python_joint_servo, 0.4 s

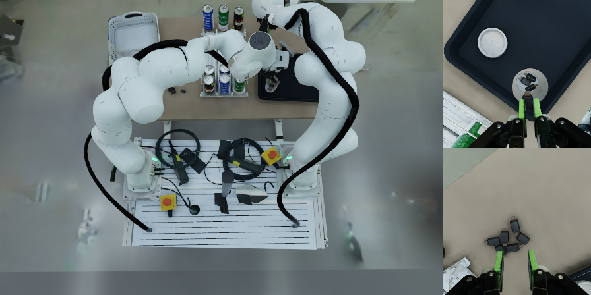R joints 15 29 -2 -89 0 117 48, 663 -236 64, 0 0 -100, -55 -84 0, 33. L joints -46 21 -17 -99 8 138 -13, 352 -228 120, 14 -28 -95, -80 -59 5, 13. Camera -242 6 1151, 24 0 -97, -1 -100 0
right.servo_j([0.269, 0.500, -0.035, -1.559, 0.006, 2.051, 0.844])
right.gripper.move(0.033)
left.servo_j([-0.799, 0.364, -0.296, -1.736, 0.135, 2.409, -0.224])
left.gripper.move(0.013)

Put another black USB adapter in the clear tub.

left.servo_j([-0.814, 0.398, -0.289, -1.714, 0.155, 2.432, -0.240])
left.gripper.move(0.000)
